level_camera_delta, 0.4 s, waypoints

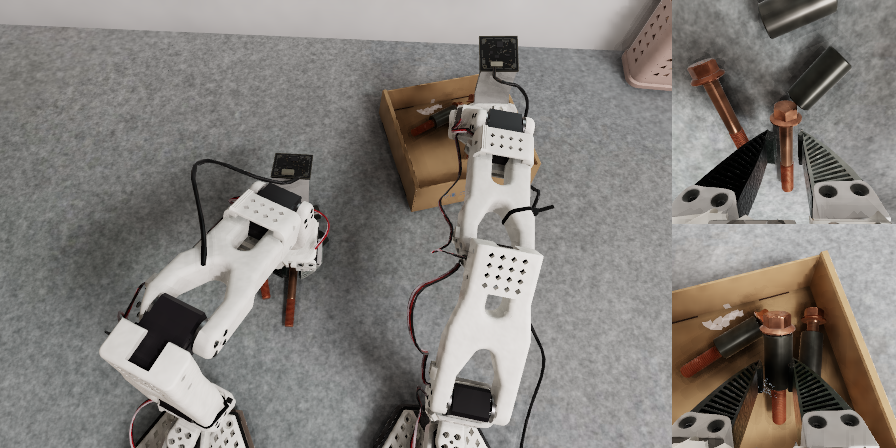R 188 517 357, 10 81 57, 99 -7 -8, 18. L -30 527 176, 0 100 -1, 100 0 -4, 16. Camera 557, 2 92 40, 100 -2 0

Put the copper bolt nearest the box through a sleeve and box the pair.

R500504500500500500482 L500510500500500500501
